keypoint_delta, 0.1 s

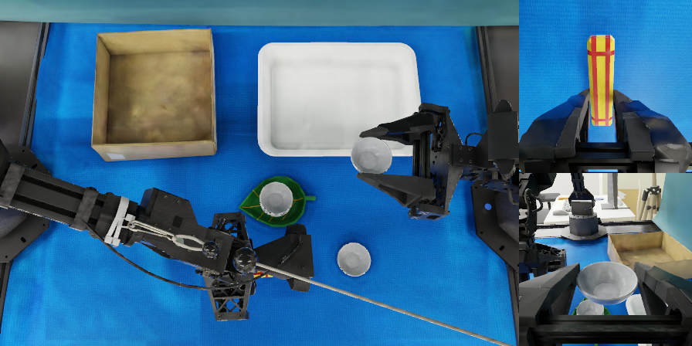R 150 585 197, -99 -1 12, 12 1 99, 53. L -34 755 58, 11 99 -3, 4 -4 -100, 21. Camera 798, 0 96 28, 100 0 0

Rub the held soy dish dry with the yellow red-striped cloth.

R500500500505500541495500459 L506503494493502523495500482
